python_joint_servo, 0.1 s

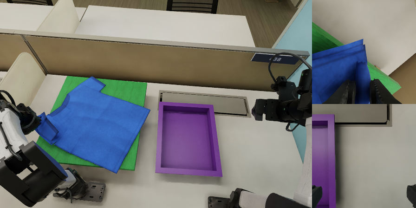R joints -13 77 98 -84 -7 -13, 275 -352 315, 46 1 -89, 2 -100 0, 81. L joints 51 75 62 -51 15 -92, 222 522 172, 45 16 -88, 54 73 41, 12. Camera -92 12 858, 55 3 -84, 10 -99 3
right.servo_j([-0.229, 1.345, 1.703, -1.459, -0.114, -0.219])
right.gripper.move(0.081)
left.servo_j([0.896, 1.306, 1.074, -0.892, 0.260, -1.613])
left.gripper.move(0.012)

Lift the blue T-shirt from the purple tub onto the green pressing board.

left.servo_j([0.889, 1.330, 1.087, -0.943, 0.251, -1.618])
left.gripper.move(0.000)
